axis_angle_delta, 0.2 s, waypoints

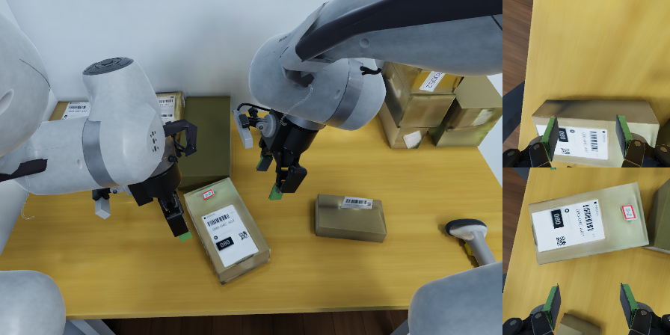R 338 -59 152, -13 33 -94, 96 27 -4, 73. L 274 118 107, -12 -14 -98, 92 36 -16, 71. Camera -104 -6 716, 65 -3 -76, -3 -100 1

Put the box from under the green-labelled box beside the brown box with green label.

right position: 0.3 0.7 -2.8; rotation: 0.64 -0.11 0.76 4.9; gripper: 7.2
left position: -0.3 -0.3 -0.5; rotation: 0.26 -0.28 0.92 2.2; gripper: 7.1
